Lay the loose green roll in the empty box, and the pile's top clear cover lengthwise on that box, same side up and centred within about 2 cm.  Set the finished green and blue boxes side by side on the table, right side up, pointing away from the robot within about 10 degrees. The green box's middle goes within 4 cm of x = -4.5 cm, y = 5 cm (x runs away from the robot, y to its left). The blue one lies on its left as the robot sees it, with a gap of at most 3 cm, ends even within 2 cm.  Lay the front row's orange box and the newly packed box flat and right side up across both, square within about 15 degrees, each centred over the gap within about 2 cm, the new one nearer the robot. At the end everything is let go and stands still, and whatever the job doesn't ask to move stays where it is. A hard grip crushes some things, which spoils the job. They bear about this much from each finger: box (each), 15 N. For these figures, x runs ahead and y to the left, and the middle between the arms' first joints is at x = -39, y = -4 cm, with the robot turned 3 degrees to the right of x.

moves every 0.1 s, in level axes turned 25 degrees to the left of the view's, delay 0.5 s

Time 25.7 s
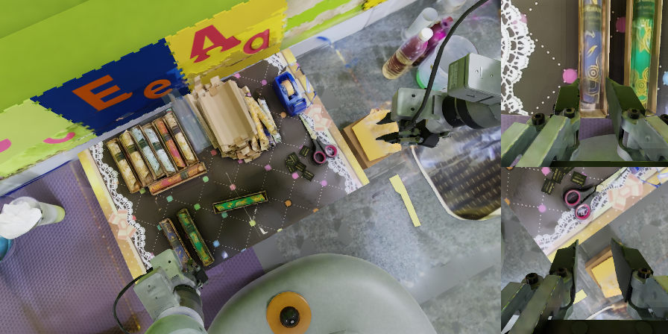C566 R580643313471594519554499584028e635511240 L466681295497595530600501509021e387571270

L501490500500502500512
L501480500500505500500
L511479505500517500500
L520483509500527500500
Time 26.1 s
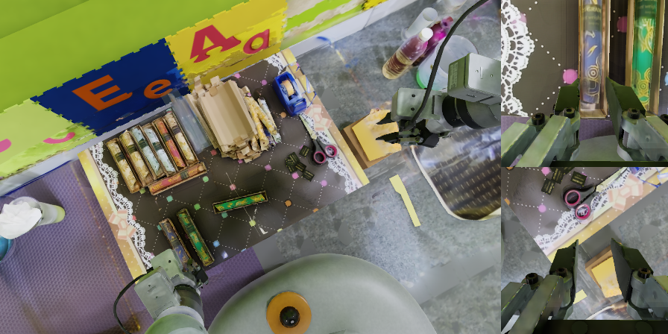C566 R580643313471594519554499584028e635511240 L466681296497595531600501509022e387571270

L527489514501535500500
L531493515501539500500e502490506
L531497517501540500500e506491510
L532498519501539500500
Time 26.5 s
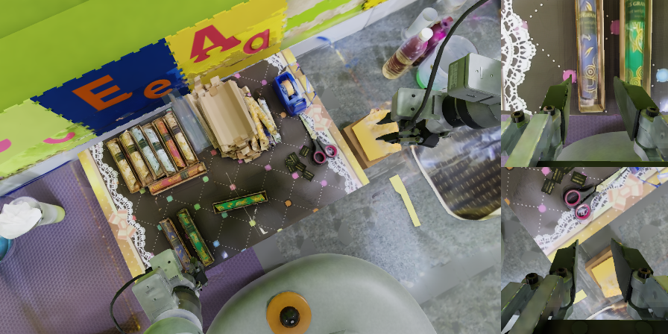C566 R580643313471594519554499584028e635511240 L468676296500595530600501497035e386568270

L531499520501539501500
L530500520501539501500
L529501520501539501500
L528502521501540501500e544466538
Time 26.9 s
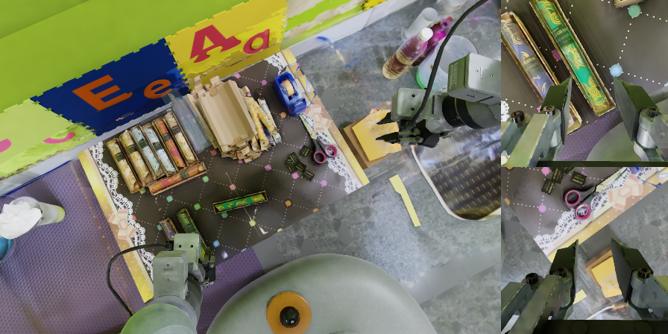C566 R580643313471594519554499584028e635511240 L480673300515595527587500451035e387562273

L526504521501537501500e552464538
L522506522502534502500
L514510516501525501500
L508511512501519501500
